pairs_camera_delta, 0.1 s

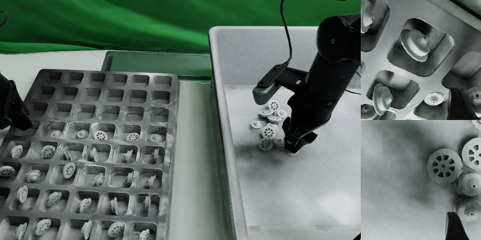R 211 34 589, -3 65 76, 63 -58 53, 34. L -296 -3 606, 23 55 81, -46 -67 58, 25. Camera 509, 1 -66 -75

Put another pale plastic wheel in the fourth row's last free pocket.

R: position x=+1 y=+13 z=+14 rotation rx=-1.1 ry=+0.4 rz=-1.1 grip=-1 | L: position x=+0 y=+6 z=+8 rotation rx=+1.0 ry=+0.2 rz=+0.2 grip=-22
